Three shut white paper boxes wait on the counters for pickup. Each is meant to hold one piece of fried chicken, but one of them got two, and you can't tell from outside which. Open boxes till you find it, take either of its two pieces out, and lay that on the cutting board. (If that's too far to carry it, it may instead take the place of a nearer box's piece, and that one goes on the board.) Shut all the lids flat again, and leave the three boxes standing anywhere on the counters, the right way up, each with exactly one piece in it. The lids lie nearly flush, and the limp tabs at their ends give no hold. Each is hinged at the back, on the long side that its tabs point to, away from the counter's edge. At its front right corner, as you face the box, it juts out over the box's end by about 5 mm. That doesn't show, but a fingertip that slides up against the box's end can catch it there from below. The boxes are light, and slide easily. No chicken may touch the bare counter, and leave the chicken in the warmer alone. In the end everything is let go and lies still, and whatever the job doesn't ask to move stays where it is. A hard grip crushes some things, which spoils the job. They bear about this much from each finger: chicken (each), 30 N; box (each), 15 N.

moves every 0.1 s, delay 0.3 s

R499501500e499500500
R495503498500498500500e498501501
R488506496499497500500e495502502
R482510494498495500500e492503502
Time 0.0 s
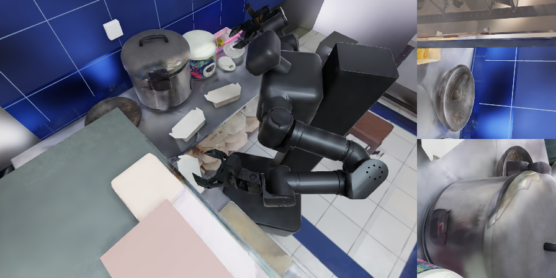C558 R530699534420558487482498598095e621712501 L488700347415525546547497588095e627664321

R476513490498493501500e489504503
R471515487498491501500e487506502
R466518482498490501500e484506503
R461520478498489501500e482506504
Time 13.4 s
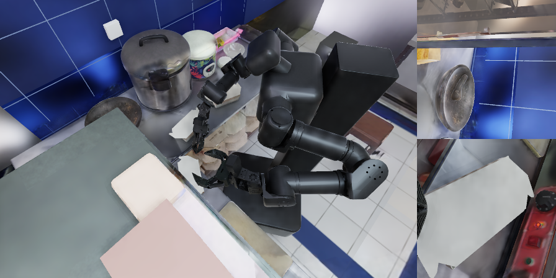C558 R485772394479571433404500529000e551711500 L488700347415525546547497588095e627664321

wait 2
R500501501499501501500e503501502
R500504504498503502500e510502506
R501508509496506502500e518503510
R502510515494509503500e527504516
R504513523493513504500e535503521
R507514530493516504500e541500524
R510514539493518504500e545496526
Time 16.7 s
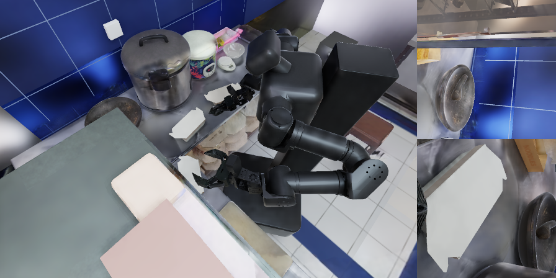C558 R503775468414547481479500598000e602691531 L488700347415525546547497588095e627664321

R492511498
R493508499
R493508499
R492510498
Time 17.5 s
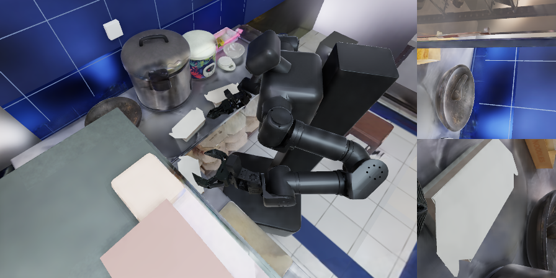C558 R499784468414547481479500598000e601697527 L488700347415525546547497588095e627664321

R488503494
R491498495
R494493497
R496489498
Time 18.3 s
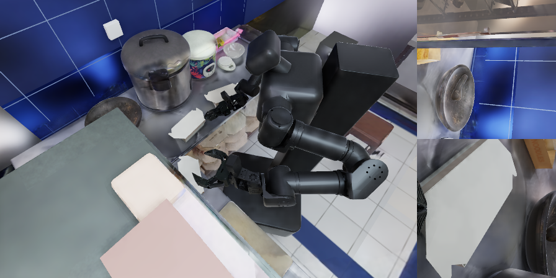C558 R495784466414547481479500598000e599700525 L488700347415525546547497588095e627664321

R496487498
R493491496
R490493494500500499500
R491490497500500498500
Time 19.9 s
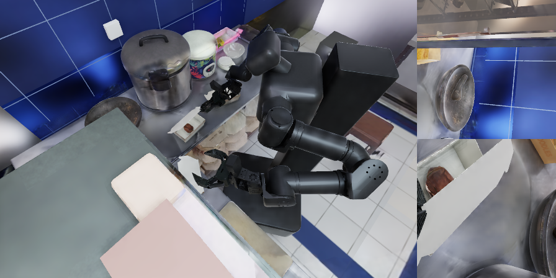C558 R489769467426565484479501598000e592689533 L488700347415525546547497588095e627664321

R496495498
R499498497
R500499498
R499499498
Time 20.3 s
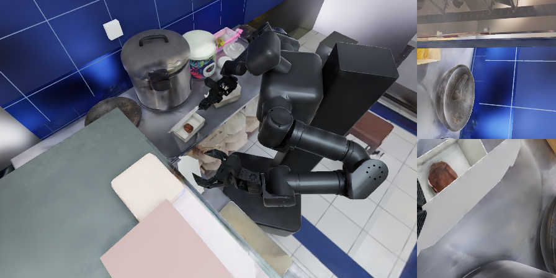C558 R487766469431571486480500598000e588687534 L488700347415525546547497588095e627664321

R499499498
R500499498
hold
hold
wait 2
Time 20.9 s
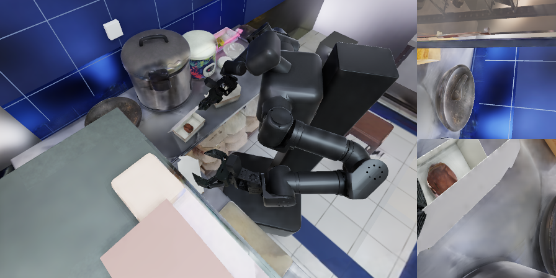C558 R487766468431571485479500598000e588687534 L488700347415525546547497588095e627664321

R496497503
R492493506
R492493507
R491494509
R491494510
R491494509
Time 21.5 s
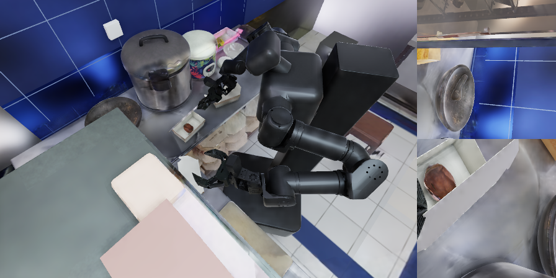C558 R485764469431571485479501598000e587687534 L488700347415525546547497588095e627664321

R491494509
R490495509
R490495509
R490496509
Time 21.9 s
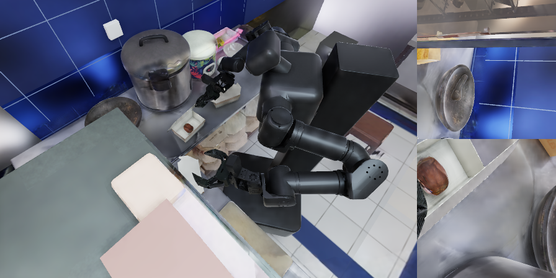C558 R482762471431571485479501598000e586686535 L488700347415525546547497588095e627664321

R489496508
R490497507
R488497506
R488498507
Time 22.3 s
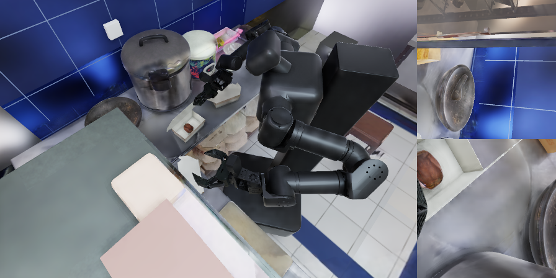C558 R479760474431571485479500598000e585685535 L488700347415525546547497588095e627664321

R489497507
R489498507
R488499506
R489499506
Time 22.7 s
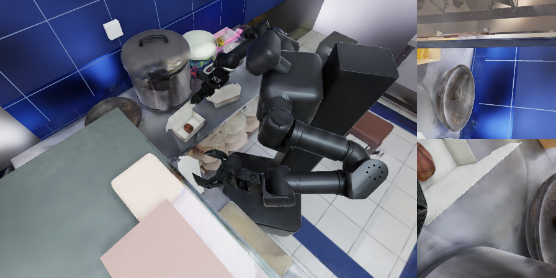C558 R475759476431571485479500598000e583686535 L488700347415525546547497588095e627664321

R498497503
R506496502
R508496501
R510495502
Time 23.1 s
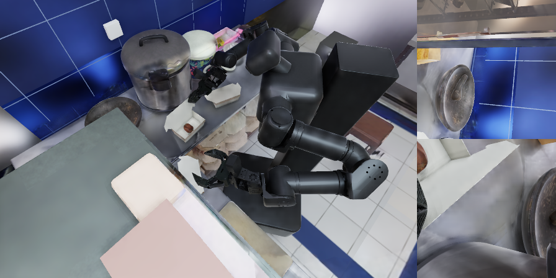C558 R471759478431571485479500598000e581686535 L488700347415525546547497588095e627664321

R512494502
R512492504
R511491504
R509489504
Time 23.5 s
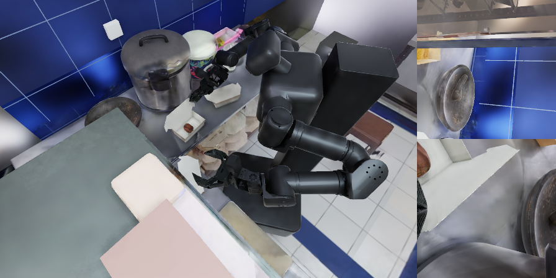C558 R474756477431571485479500598000e583683536 L488700347415525546547497588095e627664321

R509489504
R506494504
R503499503
R501501502
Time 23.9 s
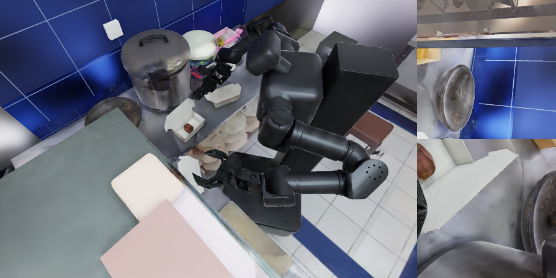C558 R478752478431571485479500598000e586679538 L488700347415525546547497588095e627664321

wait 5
R498500497499500501500e500502499
R494499487495499502500e501508497
R489498475489499504500e501518493
R484497466484499506500e504528489
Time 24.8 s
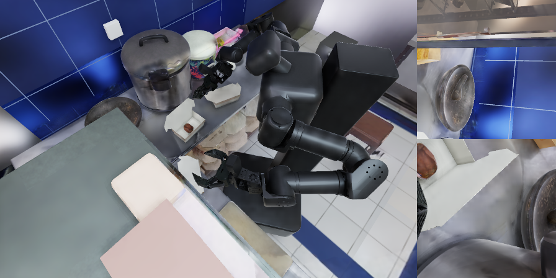C558 R479751479431571485479500598000e587678538 L488700347415525546547497588095e627664321

R482496462480500508500e508536483
R482494464477502509500e514542478
R484493473475504510500e522545472
R488494486475507511500e530544466
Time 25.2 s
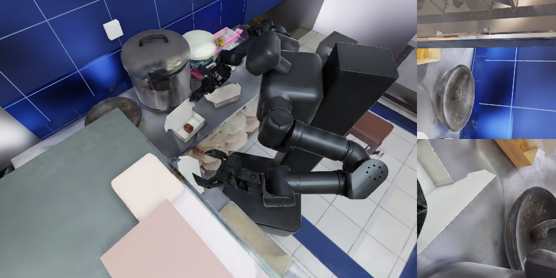C558 R473749468426561472477515596000e588685535 L488700347415525546547497588095e627664321

R494498503477510511500e538541460
R504505520480513511500e546536455
R515513537484516510500e552527451
R530524547489517508500e555518449
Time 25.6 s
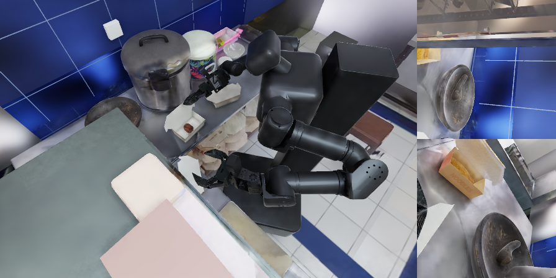C558 R466743460416536460476542588000e597701524 L488700347415525546547497588095e627664321

R543530553493517506500e556508448
R554535554497516503500e553500449
R561536550501515501500e549493453
R563533543503513499500e542488458
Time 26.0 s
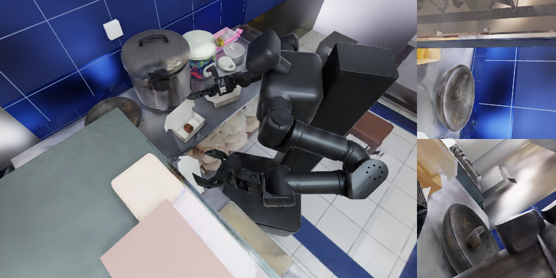C558 R472745474405513473484555582000e616710506 L488700347415525546547497588095e627664321

R559529533503510497500e534486465
R547522524503507497500e525488474
R530514513502504498500e514492484
R513507505e506497493
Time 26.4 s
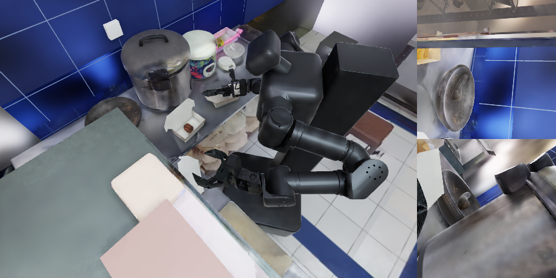C558 R494755493401510490496553585000e633708490 L488700347415525546547497588095e627664321

R503502501
R501501500
R501501500
hold
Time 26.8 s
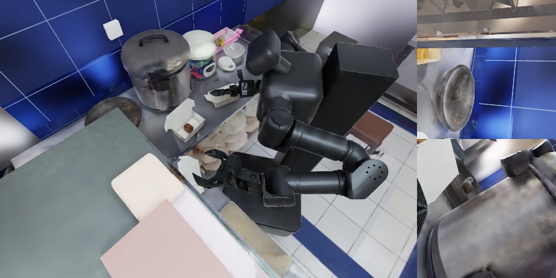C558 R504760497401512495502551586000e639705484 L488700347415525546547497588095e627664321

R512507508504500498500e504496499
R543520526513500494500e515483500
R583534545524498488500e528467501
R616540549530493481500e534453501
R628534544529488477500e533447502
R617523532524487478500e526451503
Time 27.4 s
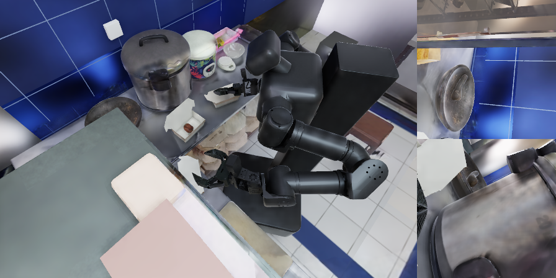C558 R515763504401516496502538592000e643701484 L488700347415525546547497588095e627664321

R580512520515491484500e516466503
R536505508505496493500e506484501
R509500502
hold
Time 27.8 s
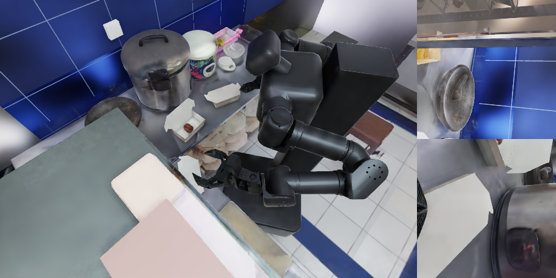C558 R558774518410543492492503600000e653684484 L488700347415525546547497588095e627664321

hold
hold
R497506501
R495511501
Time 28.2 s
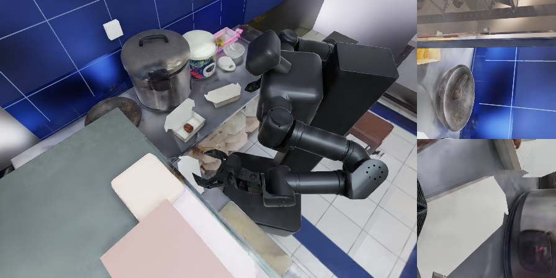C558 R564775520412547491490501599000e654681485 L488700347415525546547497588095e627664321

R494510500
R494510500
R494512500
R494509499
R494509500
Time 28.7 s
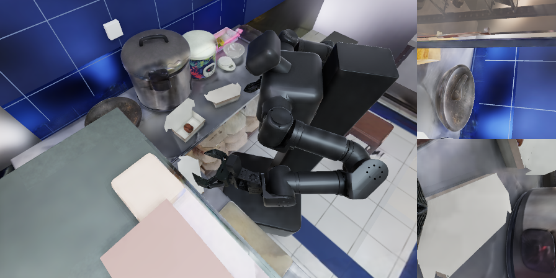C558 R563778520412547491490501600000e653684485 L488700347415525546547497588095e627664321

R494513500
R495510500
R493508499
R492509499
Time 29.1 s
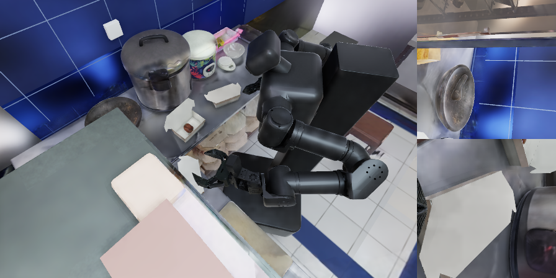C558 R561782521412547491490501600000e651688485 L488700347415525546547497588095e627664321

R489508499
R488505500
R491499500
R494493499
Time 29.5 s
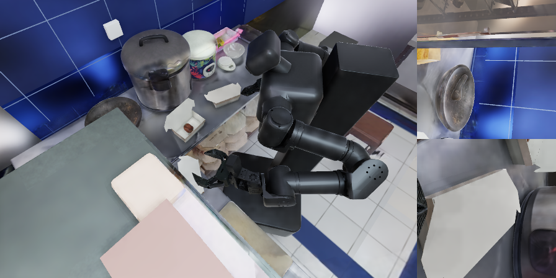C558 R559786521412547491490501600000e649691486 L488700347415525546547497588095e627664321

R497489499
R499487501
R499486501
R500486501
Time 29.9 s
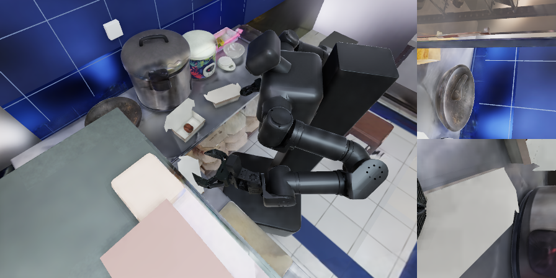C558 R556785520412547491490501599000e649691487 L488700347415525546547497588095e627664321

R498487500
R497489500
R493492499501500499500
R491495498
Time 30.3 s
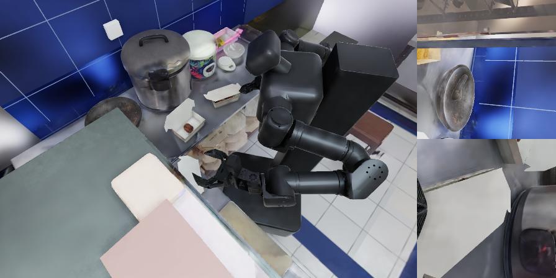C558 R555780521412547491490501599000e651687487 L488700347415525546547497588095e627664321

R493491499500499498500
R496487503500499497500
R498489504
R499490503501500495500
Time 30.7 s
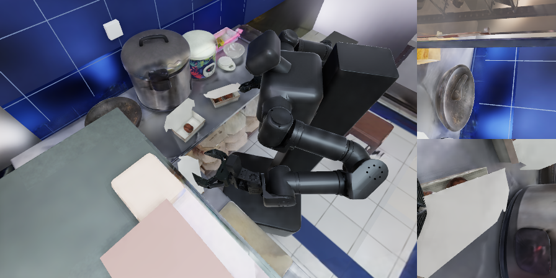C558 R553777521413548491490500600000e652684488 L488700347415525546547497588095e627664321

R499490504501500492500
R498489502501499495500
R498490503501499493500
R498490505501499489500
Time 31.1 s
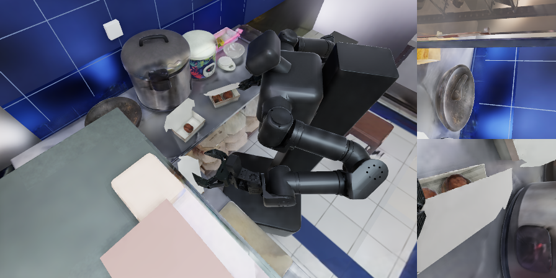C558 R552773523416553492491500600000e654678491 L488700347415525546547497588095e627664321

R496488503501498493500
R497490503501499492500
R499492506501500488500
R496489504501498492500
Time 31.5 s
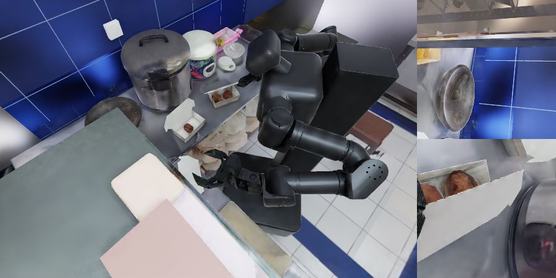C558 R550769525422562492490500599000e655669496 L488700347415525546547497588095e627664321

R498494500501498497500
hold
hold
hold
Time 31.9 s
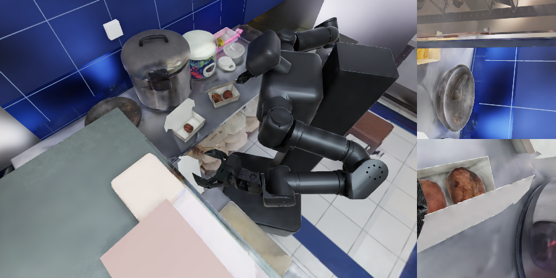C558 R550766526429570492489500599000e654663500 L488700347415525546547497588095e627664321

hold
R498497505
R496493509
R496494508
R496495508
R495494510
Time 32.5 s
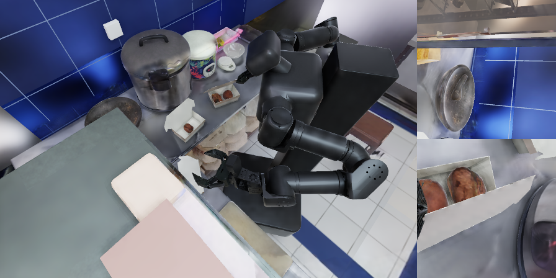C558 R549765527430571492489500599000e653662501 L488700347415525546547497588095e627664321

R495494509
R494495509
R493495510
R494495509
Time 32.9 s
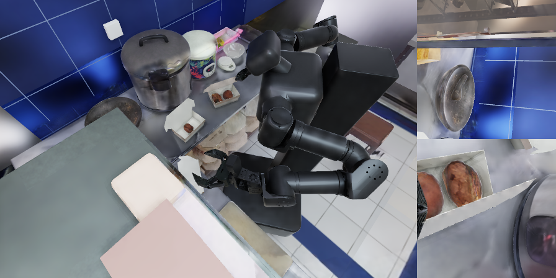C558 R548763531430571492489500599000e653662503 L488700347415525546547497588095e627664321

R494496510
R492496511
R493496509
R493497509
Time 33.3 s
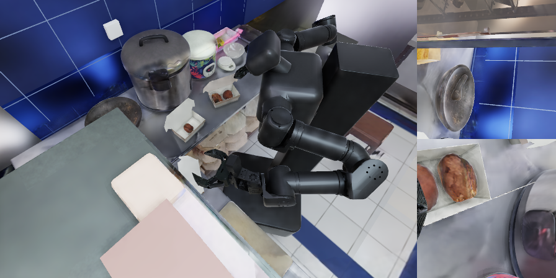C558 R546761534430571492489500599000e651662505 L488700347415525546547497588095e627664321

R492498511
R493498510
R492498509
R492499511
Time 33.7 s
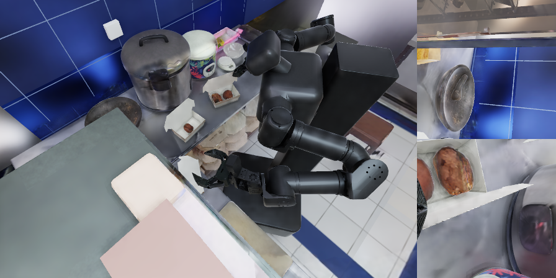C558 R543760537430571492489500599000e650663507 L488700347415525546547497588095e627664321

R493499510
R501496503
R508494497
R509495496
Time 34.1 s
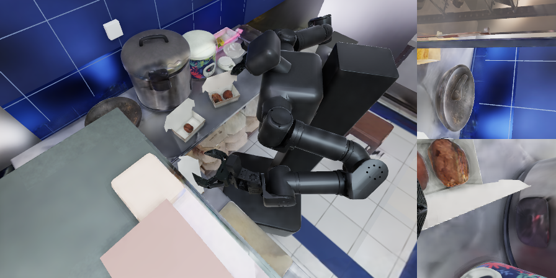C558 R541759540430571492489500599000e648664509 L488700347415525546547497588095e627664321

R509495496
R510493496
R508494497
R508493499
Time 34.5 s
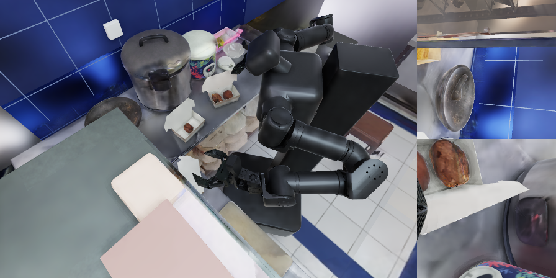C558 R542757540430571492489500599000e649662508 L488700347415525546547497588095e627664321

R509490499
R507492500
R507491499500501500531
R507489496499501501531
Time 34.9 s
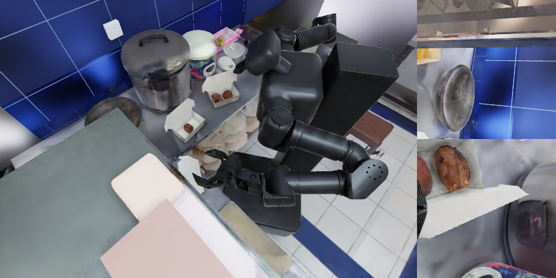C558 R545755539430571492488500599000e651660505 L488700347415525546547497588095e627664321

R507492498499501500526
R506492497500500500540
R506489495500500500540
R505492496500501500540
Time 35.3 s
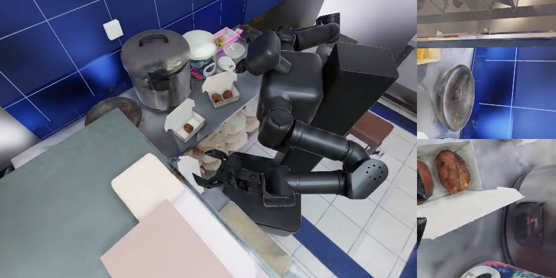C558 R548751539430571492489500599024e653657502 L488700347415525546547497588095e627664321

R503496499500501500540
R501499500500500500530
R501500501500500500519
R501500500500500500509
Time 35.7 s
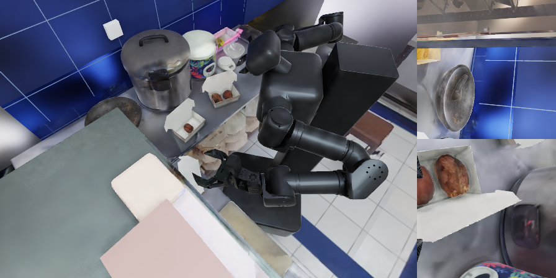C558 R549748537430571492489500599070e655655500 L488700347415525546547497588095e627664321

hold
hold
hold
L499501499501499500500e500502500
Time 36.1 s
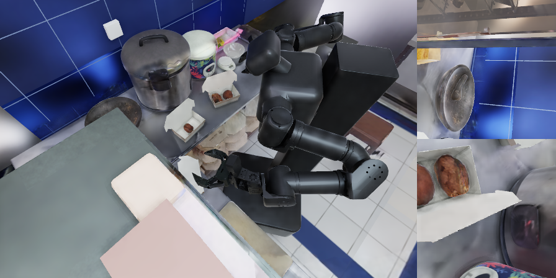C558 R549748537430571492489500599095e655655500 L488700347415525546547497588095e627664321

L495505495503497500500e499509500
L490511491506494499500e497518500
L486518488510491498500e495528501
L482524489513489497500e492536502
L478533493516488495500e488543503
